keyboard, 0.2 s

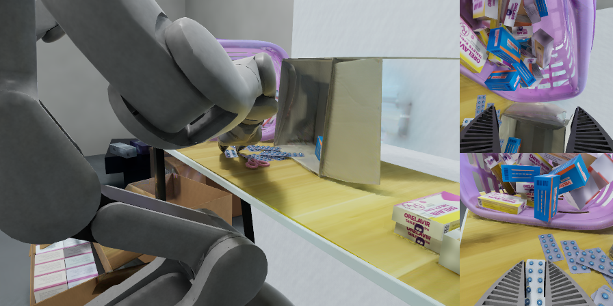R 4 236 933, -14 52 84, 99 0 16, 28. L -89 19 1005, 80 40 45, 34 -92 20, 119. Camera 252, 0 26 97, 100 0 0

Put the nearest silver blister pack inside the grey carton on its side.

R> a1 r13 x5 L> x1
